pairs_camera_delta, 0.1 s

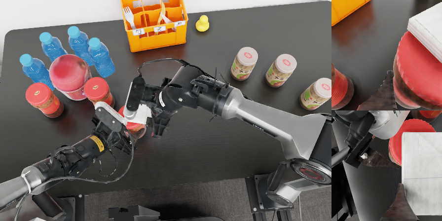R -30 10 753, -31 26 91, 18 -93 32, 49. L -98 36 823, 54 -34 77, 74 62 -24, 69. Camera 895, -1 -34 -94

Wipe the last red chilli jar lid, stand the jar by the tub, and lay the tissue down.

R: position x=+30 y=+24 z=-3 rotation rx=-0.4 ry=+1.1 rz=+0.1 grip=-16 | L: grip=-17
